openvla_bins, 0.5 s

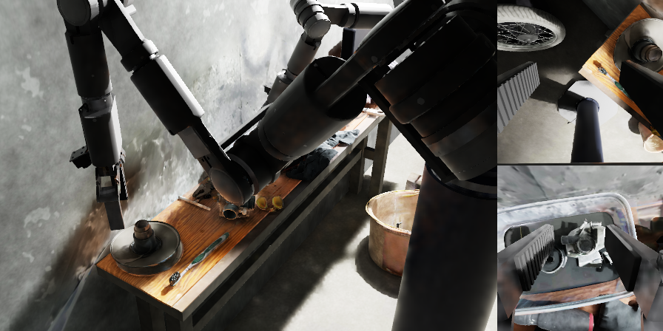R 48 -99 1442, -30 60 74, 70 -39 60, 49. L -208 77 899, 5 86 50, -12 -49 86, 74. Camera 774, 0 -84 -55

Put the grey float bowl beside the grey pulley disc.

128 131 130 128 128 128 169 128 128 128 128 128 128 252
